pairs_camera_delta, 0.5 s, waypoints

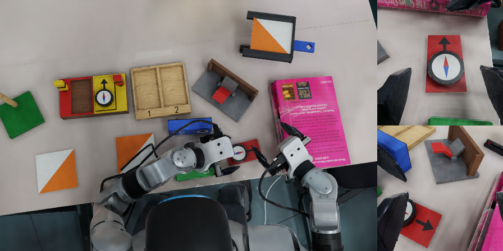R 191 28 850, -54 -63 56, 79 -62 7, 83. L 110 68 882, 80 -7 59, 26 94 -24, 70. Camera 921, 0 -23 -97

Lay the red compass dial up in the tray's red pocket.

R: position x=+0 y=+0 z=+0 | L: position x=+18 y=+1 z=+30 rotation rx=+0.3 ry=-0.3 rz=+0.4 grip=+1
